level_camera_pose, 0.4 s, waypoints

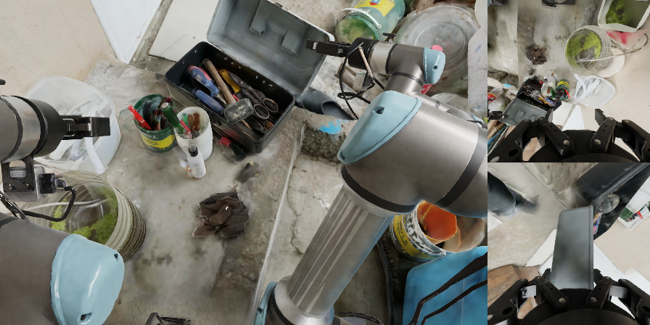R 208 814 692, -74 40 54, -66 -59 -47, 88. L -265 543 289, -2 88 48, -100 0 -3, 88. Camera 1112, 2 92 39, 100 -2 0
R552704423426540554434441453088 L434636322498588548400500497088

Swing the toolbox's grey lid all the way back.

R554710426425539554439428466088
